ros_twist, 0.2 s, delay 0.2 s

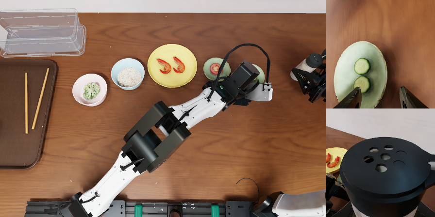R 398 -359 196, 79 56 -25, 57 -82 -2, 37. L 408 -259 45, 41 -64 -65, -85 -1 -53, 37. Camera 61 35 790, 34 0 -94, 1 -100 0

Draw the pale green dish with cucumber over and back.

right_twist: {linear: {x: 0.000, y: 0.000, z: 0.000}, angular: {x: 0.00, y: 0.00, z: 0.00}}
right_gripper: {position: 0.000}
left_twist: {linear: {x: 0.000, y: -0.004, z: 0.001}, angular: {x: 0.00, y: 0.00, z: 0.00}}
left_gripper: {position: 0.038}
